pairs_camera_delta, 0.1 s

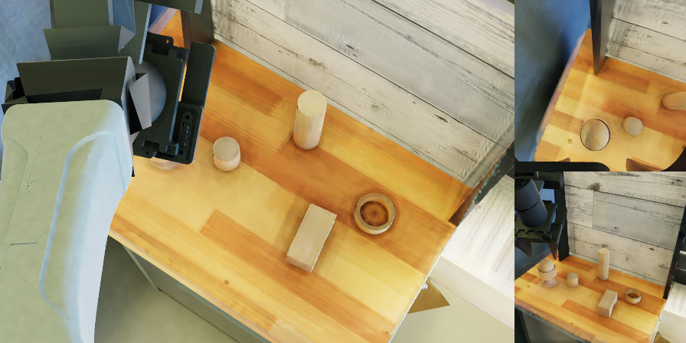R -100 -35 711, 11 -15 98, 97 21 -8, 62. Camera 775, 0 -33 -95

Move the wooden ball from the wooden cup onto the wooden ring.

position x=+1 y=-14 z=+20 rotation rx=+0.0 ry=+0.2 rz=+0.1 grip=+1
